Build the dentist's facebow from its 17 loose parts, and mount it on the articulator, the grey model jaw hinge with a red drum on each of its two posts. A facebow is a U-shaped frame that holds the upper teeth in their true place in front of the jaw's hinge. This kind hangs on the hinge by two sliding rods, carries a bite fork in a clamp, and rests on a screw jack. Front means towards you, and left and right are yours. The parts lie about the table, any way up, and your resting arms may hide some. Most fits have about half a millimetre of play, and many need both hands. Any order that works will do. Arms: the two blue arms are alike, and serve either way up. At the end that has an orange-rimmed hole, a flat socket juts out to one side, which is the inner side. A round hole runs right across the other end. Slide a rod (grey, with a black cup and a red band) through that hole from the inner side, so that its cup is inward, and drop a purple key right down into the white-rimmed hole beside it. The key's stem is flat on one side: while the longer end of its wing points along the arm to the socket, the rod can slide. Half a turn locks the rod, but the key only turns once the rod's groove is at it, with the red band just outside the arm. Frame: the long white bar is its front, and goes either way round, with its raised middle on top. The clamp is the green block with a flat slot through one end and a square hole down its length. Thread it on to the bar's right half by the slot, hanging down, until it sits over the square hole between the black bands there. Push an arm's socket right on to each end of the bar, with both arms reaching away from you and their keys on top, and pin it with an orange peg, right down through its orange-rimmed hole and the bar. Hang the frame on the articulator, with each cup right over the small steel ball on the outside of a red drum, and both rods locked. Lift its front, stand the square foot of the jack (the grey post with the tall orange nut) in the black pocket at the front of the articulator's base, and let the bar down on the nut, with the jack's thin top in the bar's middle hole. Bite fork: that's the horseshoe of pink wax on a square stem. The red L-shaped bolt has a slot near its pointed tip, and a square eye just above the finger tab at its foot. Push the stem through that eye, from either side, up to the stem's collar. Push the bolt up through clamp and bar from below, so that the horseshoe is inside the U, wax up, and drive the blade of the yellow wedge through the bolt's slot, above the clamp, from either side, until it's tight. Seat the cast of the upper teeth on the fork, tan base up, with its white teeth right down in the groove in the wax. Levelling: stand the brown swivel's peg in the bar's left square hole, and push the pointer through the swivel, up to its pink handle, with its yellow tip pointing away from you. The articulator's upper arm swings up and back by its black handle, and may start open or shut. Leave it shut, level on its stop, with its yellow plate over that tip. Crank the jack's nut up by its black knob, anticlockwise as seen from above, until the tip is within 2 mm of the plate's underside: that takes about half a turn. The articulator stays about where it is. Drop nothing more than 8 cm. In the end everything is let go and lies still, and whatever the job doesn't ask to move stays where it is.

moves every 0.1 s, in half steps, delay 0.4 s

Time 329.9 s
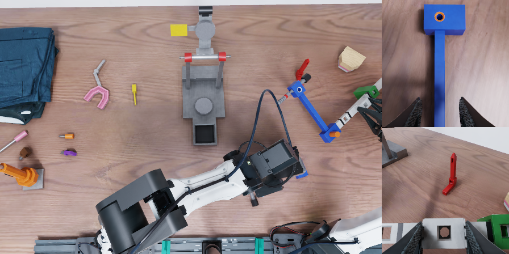C571 R610693329436526572575501566034 L555712288548587512529497404031

R499492506 L547506510503504492500
R499492504 L552506503503506492500
R499492504 L545502498503506492500
R499492504 L539498497503504494500
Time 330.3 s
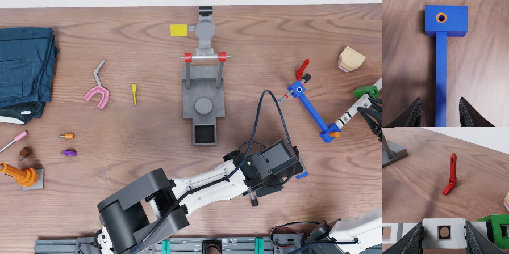C571 R610693329436526572575501566034 L556714289548587512529497404031

R499492504 L533492500503504494500
R499492504 L532488504503502492500
R499492504 L530484503503502492500
R499492504 L528482503503502492500
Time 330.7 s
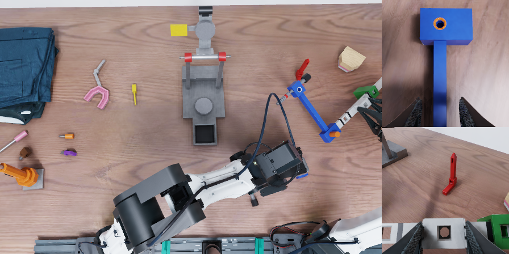C571 R610693329436526572575501566034 L560719289548587512528497404031

R499492504 L526478501503502492500
R499494504 L524476500503502492500
L508490503500500498500
L491504506497498504500
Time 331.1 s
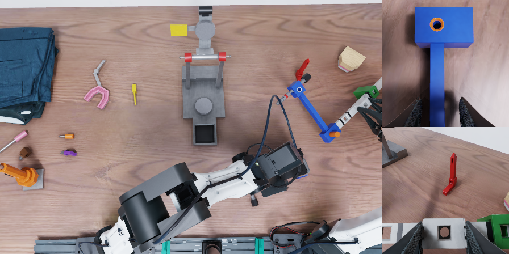C571 R610693329436526572575501566034 L561720289548587512528497404031

L493502505
L494502501
hold
hold
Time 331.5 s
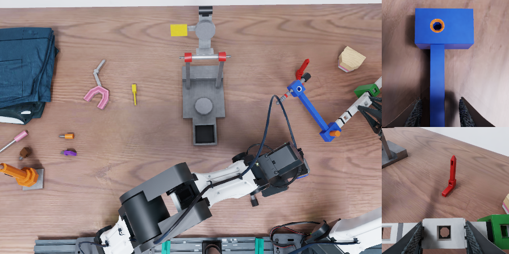C571 R610692329436526572575500566034 L561720289549587512529497404031

L498500500500500502469
L498500500500500502469
L500498500500500500490
L500498500500502500490
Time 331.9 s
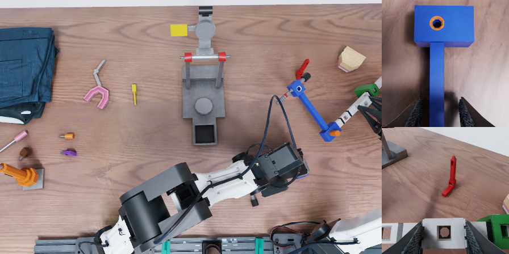C571 R610692329436526572575500566034 L561720289548587512529497404031

L500498500500502500490
hold
hold
hold
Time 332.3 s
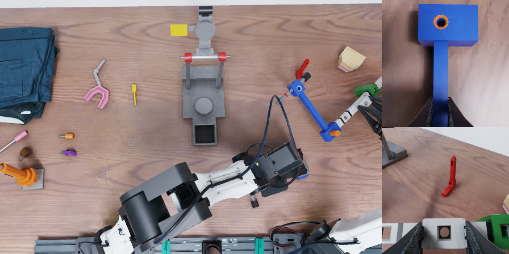C571 R610692329436527572575500566034 L560720289548587512529497404011

hold
L513444504501502492490
L527388507503504482490
L508388503503502482490
L491400504506500481490
L457418511508496479490
L425446511509496483490
L408460514509492483490
L406456516511492482490
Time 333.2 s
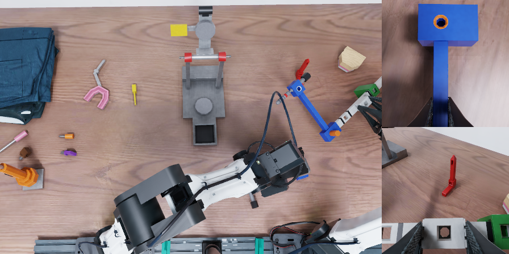C571 R610692329436527572575500566034 L559713289549587512529497404011

L404454513512492480490
L404456513512492480490
L402460513511492482490
L402464513511492482490
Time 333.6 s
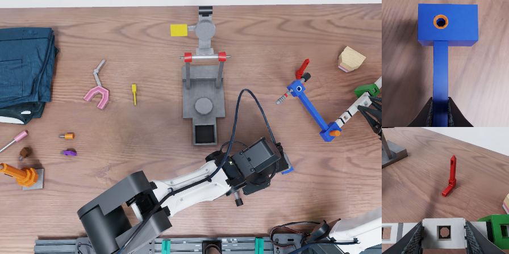C571 R610692329436527572575500566034 L543711291551585517535498406011

L404464511511492482490
L403468509511494484490
L405468507511496484490
L405470507513498484490
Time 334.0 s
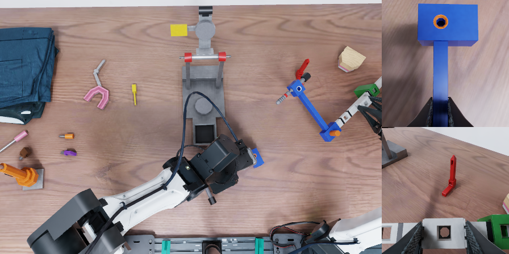C571 R610692329436527572575500566034 L523709293553581525544499410011

L412470504513500484490
L416472503513500486490
L425472501513502486490
L431472502515504486490
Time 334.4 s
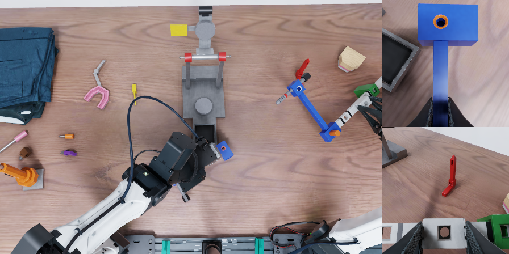C571 R610692329436527572575500566034 L504707296554577534554499416011

L439458511519508485490
L442444520525508486490
L444450518524510488490
L444450518524510488490
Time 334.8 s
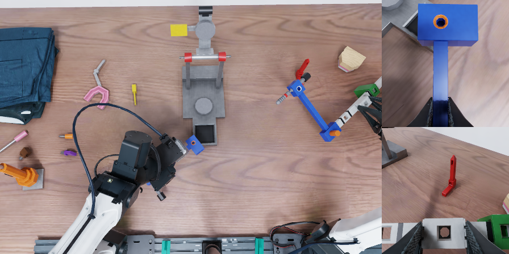C571 R610692329436527572575500566034 L487705298553574540561498421011

L442450520524508488490
L439452524526508490490
L433452524528508491490
L426452525528506491490
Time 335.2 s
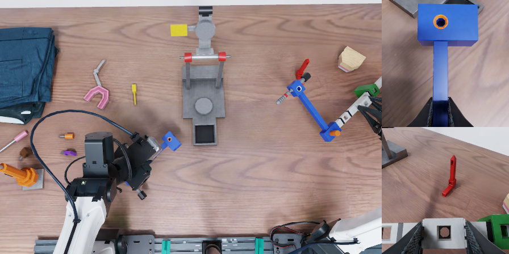C571 R610692329436527572575500566034 L473704299554571545566497425011

L418450526530506493490
L412450529533504496490
L422452529533506498490
L434456527533506500490
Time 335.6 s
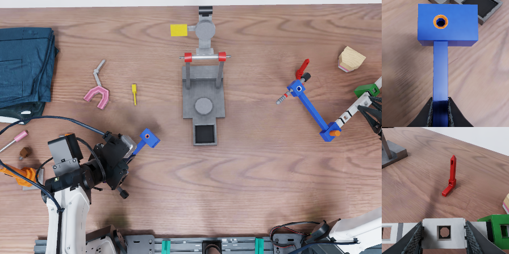C571 R610692329436527572575500566034 L459703300555568548571493430011

R469512505497494495490 L463460524528508501490
R437524509494486491490 L484464521526508503490
R400524502492476486490 L497466518522506502490
R382528491488470486490 L497468516518504501490
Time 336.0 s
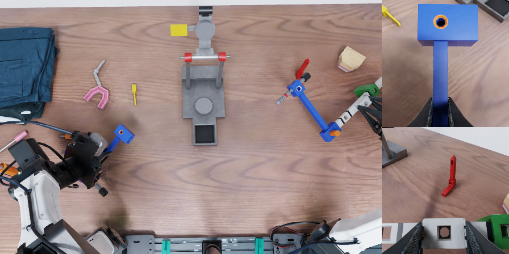C571 R610692329436527572575500566034 L446701302556563553573492432011

R382526481489468482490 L497470516516502499490
R385526473489466480490 L495470515514502499490
R386528465492466478490 L497470516514502499490
R389530462492466476490 L495470515514502501490
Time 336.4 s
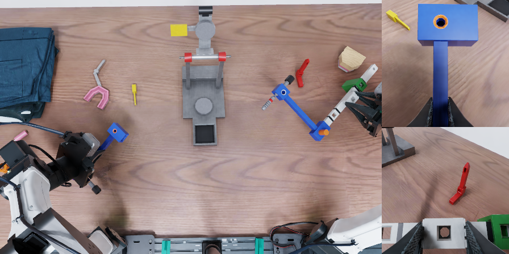C571 R597692332430532564565493575034 L444700302556562555572496430011

R390530456492464474490 L495470515514502501490
R394530455492464474490 L495470515514502501490
R397530453490466474490 L495470515514502499490
R397532449487466473490 L495470515514502499490
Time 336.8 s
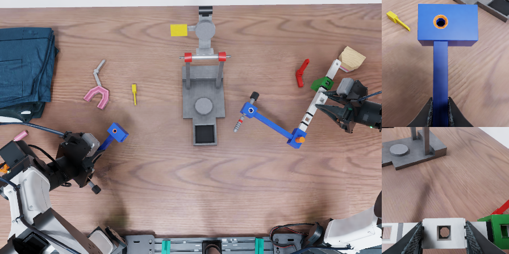C571 R578692330423541548547487587034 L444700302556561555572497430011

R400524456489468472490 L497470516514502499490
R405514465495470471490 L497470516513502498490
R409512465495470471490 L497472516513502498490
R409512465497470471490 L497472516513502498490
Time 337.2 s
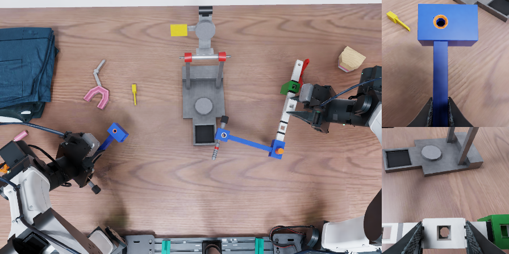C571 R559691325420551530524480595034 L444700302556561555571497430011

R411522464494470468490 L495472515514502499490
R411534462490470466490 L497472516514502499490
R411534462492470466490 L497472516514502501490
R413538462492470466490 L497472516513502498490
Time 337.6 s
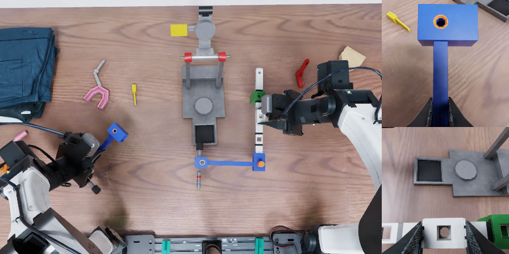C571 R540691318422562512499480598034 L444700302556561555571497430011

R416538458492470464490 L497472516513502498490
R416534458494470464490 L495472515513502498490
R416534458498468465490 L497472516513502498490
R416534457498468465490 L497472516514502501490
